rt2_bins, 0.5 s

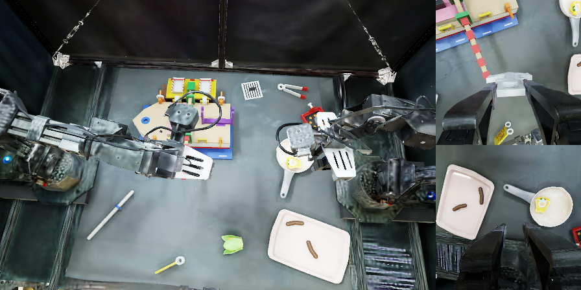R 2 -236 247, -15 21 -97, 98 15 -12, 19. L -19 56 251, 28 -22 -94, -25 -96 15, 31. Camera -208 -18 899, 35 2 -94, 6 -100 0

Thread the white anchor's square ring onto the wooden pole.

0 134 103 121 122 106 105 171 111 138 84 149 144 156 179
